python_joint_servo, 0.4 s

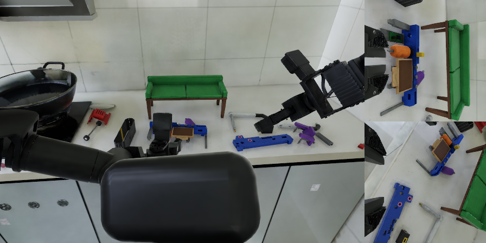R joints -133 -74 99 -106 -121 72 -16, 483 -278 173, 56 32 -77, 49 -87 0, 55. L joints -108 34 -120 -124 110 -19 70, 549 12 70, 90 -15 -40, -16 -99 0, 12. Camera -67 20 562, 83 -7 -55, -8 -100 0
right.servo_j([-2.326, -1.299, 1.737, -1.846, -2.117, 1.264, -0.271])
right.gripper.move(0.055)
left.servo_j([-1.888, 0.593, -2.097, -2.171, 1.927, -0.325, 1.214])
left.gripper.move(0.012)

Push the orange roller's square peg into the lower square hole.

right.gripper.move(0.056)
left.servo_j([-1.848, 0.731, -2.154, -2.172, 1.767, -0.334, 1.135])
left.gripper.move(0.030)
